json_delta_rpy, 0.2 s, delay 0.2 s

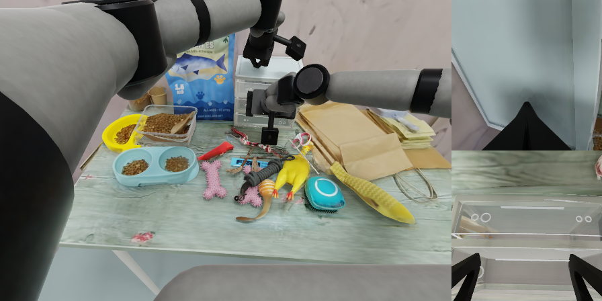R 614 -64 86, 67 -9 -74, 12 99 -1, 85. L 682 -25 193, 45 -2 -89, -85 30 -44, 0. Base. Camera 65 61 478, 70 0 -72, 0 -100 0

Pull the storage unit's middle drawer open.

{"right": {"position": {"x": -0.5, "y": 1.5, "z": -0.4}, "rotation": {"roll": 0.1, "pitch": 0.1, "yaw": 0.1}, "grip": 0.95}}
